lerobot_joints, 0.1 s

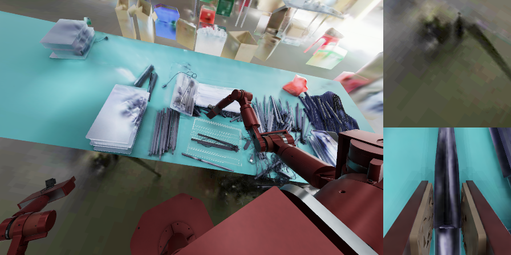R joints 151 -66 -86 -46 28 79 -45, 630 -491 18, 31 14 -94, 42 -91 0, 13. L joints 62 90 -74 -78 8 52 -20, 550 395 -26, 61 -1 -79, 0 -100 2, 74. Base. Head -28 60. Camera 218 -37 742, 42 -34 -84, -44 -89 13
{"right_j1.pos": 150.5, "right_j2.pos": -65.8, "right_j3.pos": -85.6, "right_j4.pos": -46.1, "right_j5.pos": 28.1, "right_j6.pos": 78.6, "right_j7.pos": -45.5, "right_grip.pos": 18, "left_j1.pos": 62.4, "left_j2.pos": 89.9, "left_j3.pos": -74.5, "left_j4.pos": -77.9, "left_j5.pos": 7.9, "left_j6.pos": 51.8, "left_j7.pos": -19.7, "left_grip.pos": 100, "forward.pos": 0.0, "left.pos": 0.0, "turn_left.pos": 0.0, "pan.pos": -28.1, "tilt.pos": 60.0}

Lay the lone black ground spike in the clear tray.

{"right_j1.pos": 150.4, "right_j2.pos": -66.1, "right_j3.pos": -84.9, "right_j4.pos": -46.2, "right_j5.pos": 27.7, "right_j6.pos": 78.7, "right_j7.pos": -45.8, "right_grip.pos": 0, "left_j1.pos": 62.4, "left_j2.pos": 89.9, "left_j3.pos": -74.5, "left_j4.pos": -77.9, "left_j5.pos": 7.9, "left_j6.pos": 51.8, "left_j7.pos": -19.7, "left_grip.pos": 100, "forward.pos": -0.1, "left.pos": 0.1, "turn_left.pos": 0.0, "pan.pos": -28.1, "tilt.pos": 60.0}
